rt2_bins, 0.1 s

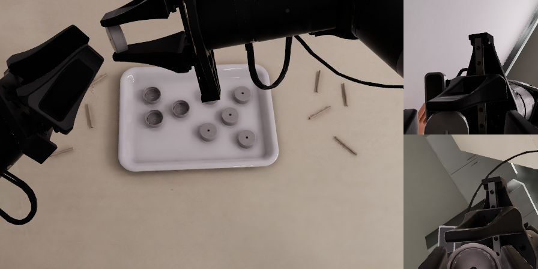R 276 77 335, -9 96 -25, -49 -26 -83, 29. L 249 114 344, 64 -67 37, -75 -44 50, 51. Camera 6 -1 696, 42 -1 -91, 4 -100 3

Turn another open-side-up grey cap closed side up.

0 128 128 128 128 127 128 208 128 128 128 128 128 128 122
